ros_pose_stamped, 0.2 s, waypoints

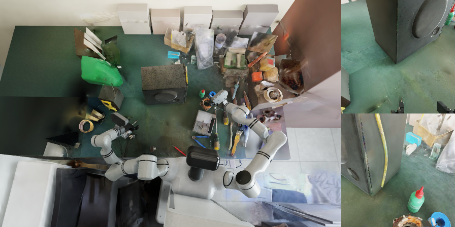R 499 -61 116, 47 43 -77, 74 -67 8, 0. L 236 408 153, 52 -24 -82, -40 -92 1, 64. Camera -19 109 1403, 28 6 -96, 17 -98 -1
right_pose: {position: {x: 0.4994, y: -0.0615, z: 0.1164}, orientation: {x: -0.854, y: -0.396, z: -0.322, w: 0.100}}
right_gripper: {position: 0.0000}
left_pose: {position: {x: 0.2365, y: 0.4084, z: 0.1529}, orientation: {x: 0.935, y: -0.194, z: 0.291, w: 0.068}}
left_gripper: {position: 0.0642}

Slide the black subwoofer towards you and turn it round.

right_pose: {position: {x: 0.5028, y: -0.0378, z: 0.1351}, orientation: {x: -0.816, y: -0.460, z: -0.336, w: 0.093}}
